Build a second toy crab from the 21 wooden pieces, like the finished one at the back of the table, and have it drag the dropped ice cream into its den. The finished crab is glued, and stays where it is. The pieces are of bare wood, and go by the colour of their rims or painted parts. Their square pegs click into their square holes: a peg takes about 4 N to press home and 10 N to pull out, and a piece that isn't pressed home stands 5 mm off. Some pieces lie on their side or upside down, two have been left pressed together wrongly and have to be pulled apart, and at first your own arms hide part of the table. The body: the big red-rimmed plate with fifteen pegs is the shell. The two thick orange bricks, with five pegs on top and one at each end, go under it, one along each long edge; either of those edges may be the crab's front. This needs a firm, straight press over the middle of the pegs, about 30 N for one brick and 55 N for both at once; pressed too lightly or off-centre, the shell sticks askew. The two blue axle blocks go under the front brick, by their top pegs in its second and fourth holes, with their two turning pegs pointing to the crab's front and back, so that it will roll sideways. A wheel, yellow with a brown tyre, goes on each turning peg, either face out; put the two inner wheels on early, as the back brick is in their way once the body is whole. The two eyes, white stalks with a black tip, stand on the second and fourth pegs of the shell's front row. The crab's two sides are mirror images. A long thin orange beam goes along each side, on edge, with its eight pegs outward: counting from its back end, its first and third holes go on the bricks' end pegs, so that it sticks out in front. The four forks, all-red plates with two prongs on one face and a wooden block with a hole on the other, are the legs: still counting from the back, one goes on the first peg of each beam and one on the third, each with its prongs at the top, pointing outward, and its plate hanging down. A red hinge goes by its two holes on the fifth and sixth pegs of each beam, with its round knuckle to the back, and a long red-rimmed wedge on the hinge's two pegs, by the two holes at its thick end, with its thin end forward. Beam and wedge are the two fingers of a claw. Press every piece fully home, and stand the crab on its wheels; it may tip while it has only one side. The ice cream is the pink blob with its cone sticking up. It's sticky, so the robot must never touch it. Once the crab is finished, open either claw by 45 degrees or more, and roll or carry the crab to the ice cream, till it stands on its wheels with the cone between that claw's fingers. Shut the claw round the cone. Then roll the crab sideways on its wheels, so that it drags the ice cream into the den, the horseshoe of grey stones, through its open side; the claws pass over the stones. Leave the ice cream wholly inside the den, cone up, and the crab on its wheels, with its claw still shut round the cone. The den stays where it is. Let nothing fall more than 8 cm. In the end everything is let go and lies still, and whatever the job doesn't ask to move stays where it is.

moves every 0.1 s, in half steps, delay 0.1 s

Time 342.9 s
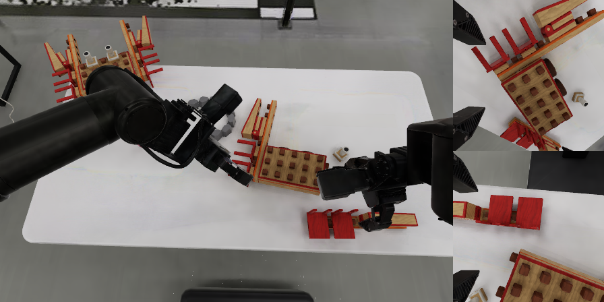C567 R575658285505600500484501599103e627548251 L510659305553585495556461427088e422571261

R558504455499484510500 L534494504513522506509
R534500474499492506500 L537494507513526508500
R511498493 L542496505515534508500
L545494510517536508500
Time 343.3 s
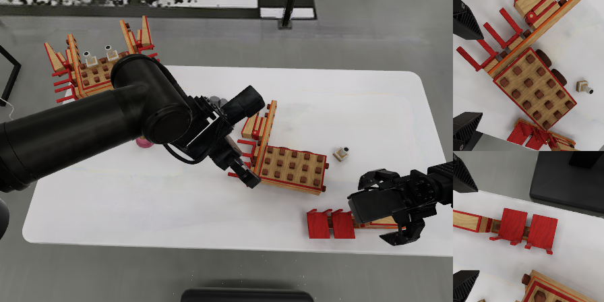C567 R583659279499600500476500597103e637546240 L516659306548588494543471415099e429569265

L543496507517536510500
L545496508515536510500
L543496509515536510500
L541498511515536510505
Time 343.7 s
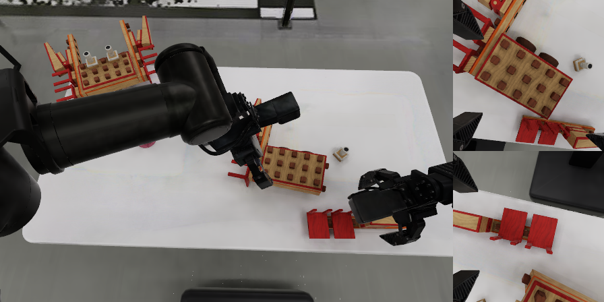C567 R583659279499600500476500597103e637546240 L525659307540591493520484403099e440566271

L543496509513536508505
L541496511513536508500
L541498511513536510500
L537498511511534509500
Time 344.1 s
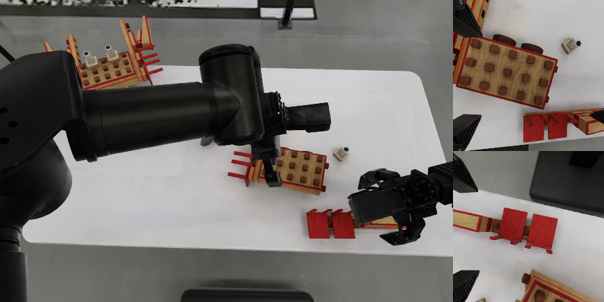C567 R583659279499600500476500597103e637546240 L533659309532594492494494400103e451562274

L531498510509528507500
L523500511507522507500
L513498506505512505500
L507504505
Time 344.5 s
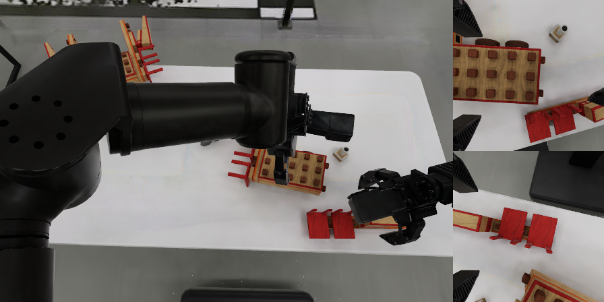C567 R583659279499600500476499597103e637546240 L539659310526596492476498403103e460560275

L503510504502502500500
L504514502
L502516500500504502500
L504514500
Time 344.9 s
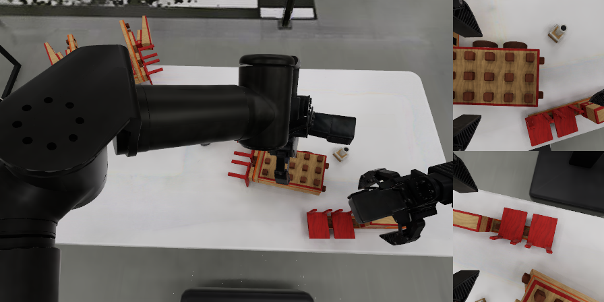C567 R583659279499600500476499597103e637546240 L540661311525596493474500403103e461561275

L506514499e502522498
L502508500e498518500
L504502497
L502496502
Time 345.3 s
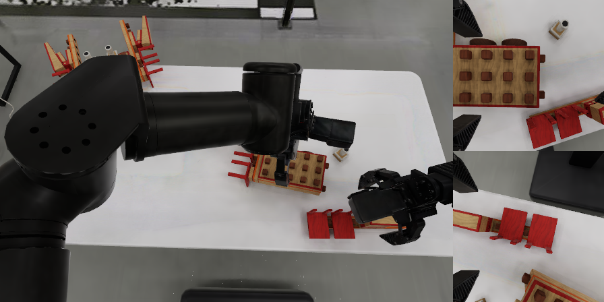C567 R583659279499600500476499597103e637546240 L540664310524597492473499404103e462564275

L502496502
L502496502
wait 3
L504508499502502500500
L507518495
L509530493
L507536493
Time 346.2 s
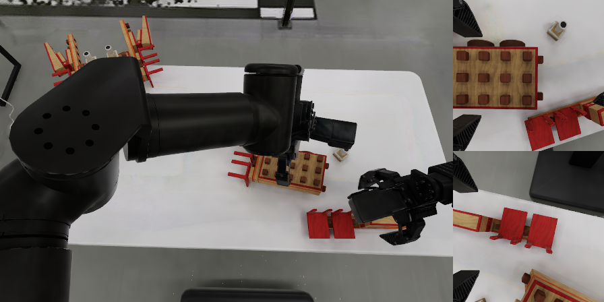C567 R583659279499600500476499597103e637546240 L541665311525597493472500404103e463565275

L507538495
L507536495e507534495
L505526495e502530496
L507520493
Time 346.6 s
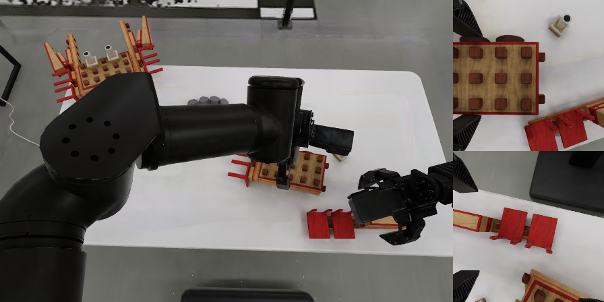C567 R583659279499600500476499597103e637546240 L542671310524597493472501404103e465570274

L506516497
L504518497
L504518497
L502514496
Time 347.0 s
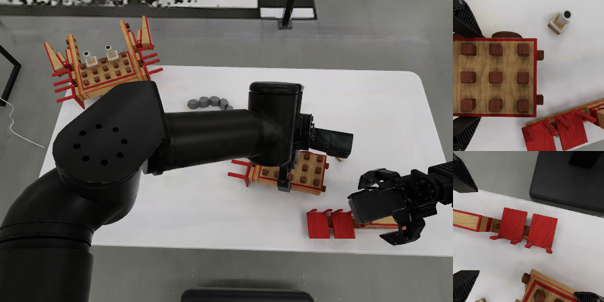C567 R583659279499600500476499597103e637546240 L544674310525597493472500404103e466573274

L502514496
L502516498e499522496
L500514496e497524496
L503506492500500498460
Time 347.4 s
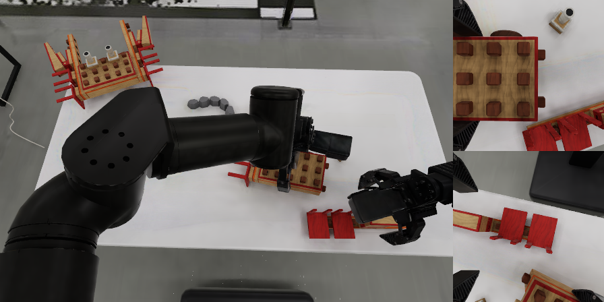C567 R583659279499600500476499597103e637546240 L544676310524597493472501404103e467575273

L502502498500500500460
L500502498500500500460
L500502498500500500460
L500502498500500500460
